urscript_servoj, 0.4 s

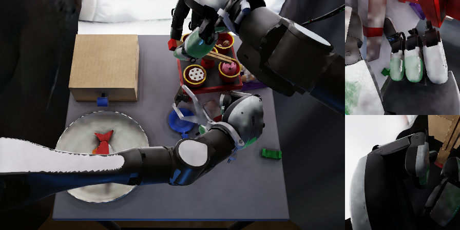R joints -1 -69 65 -52 -29 12, 510 -12 206, -14 90 -41, -99 -16 0, 15, tips 37 90 72, 38 50 77, 11 74 12, 24 73 -4, 37 72 -19. L joints 27 -105 75 94 24 26, 458 -104 13, 14 5 -99, 42 -91 1, 34, tips 50 -104 60, 49 -45 64, 29 -76 1, 46 -71 -7, 57 -73 -27. Camera 149 0 702, 41 0 -91, 0 -100 0
servoj([-0.0106, -1.2092, 1.1428, -0.9009, -0.5005, 0.2164]) # right
rq_move(213) # right
set_thumb([0.037, 0.090, 0.072]) # right
set_index([0.038, 0.050, 0.077]) # right
set_middle([0.011, 0.074, 0.012]) # right
set_ring([0.024, 0.073, -0.004]) # right
set_little([0.037, 0.072, -0.019]) # right
servoj([0.4641, -1.8293, 1.3054, 1.6410, 0.4205, 0.4465]) # left
rq_move(165) # left
set_thumb([0.050, -0.104, 0.060]) # left
set_index([0.049, -0.045, 0.064]) # left
set_middle([0.029, -0.076, 0.001]) # left
set_ring([0.046, -0.071, -0.007]) # left
set_little([0.057, -0.073, -0.027]) # left

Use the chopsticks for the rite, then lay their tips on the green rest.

servoj([-0.0304, -1.2097, 1.1421, -0.9349, -0.4913, 0.2520]) # right
rq_move(255) # right
set_thumb([0.037, 0.091, 0.072]) # right
servoj([0.4357, -1.8108, 1.2309, 1.5645, 0.4739, 0.5119]) # left
rq_move(148) # left
